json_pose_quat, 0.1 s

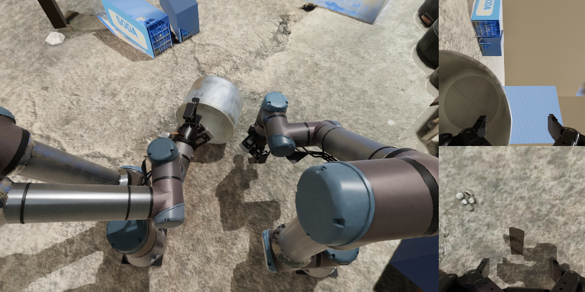R 361 -85 66, -2 11 -99, -96 -27 -1, 87. L 424 134 266, 98 -19 2, -2 1 100, 88. Camera -154 32 944, 52 2 -85, 5 -100 1
{"right": {"position": [0.361, -0.085, 0.066], "rotation": [0.037, -0.795, 0.603, 0.043], "gripper": 0.087}, "left": {"position": [0.424, 0.134, 0.266], "rotation": [0.553, 0.540, 0.445, 0.453], "gripper": 0.088}}

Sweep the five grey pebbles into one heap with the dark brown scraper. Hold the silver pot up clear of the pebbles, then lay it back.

{"right": {"position": [0.361, -0.085, 0.072], "rotation": [0.038, -0.796, 0.603, 0.042], "gripper": 0.088}, "left": {"position": [0.419, 0.135, 0.267], "rotation": [0.551, 0.541, 0.444, 0.454]}}
